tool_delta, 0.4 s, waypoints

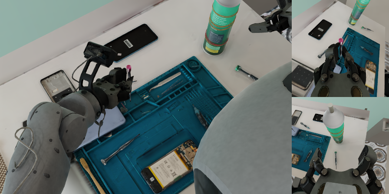R 293 660 603, -62 59 52, 65 0 76, 121. L -45 735 454, 53 45 72, 85 -22 -48, 7. Camera 858, 0 88 48, 100 0 0

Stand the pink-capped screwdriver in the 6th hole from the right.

L538510562485523519493
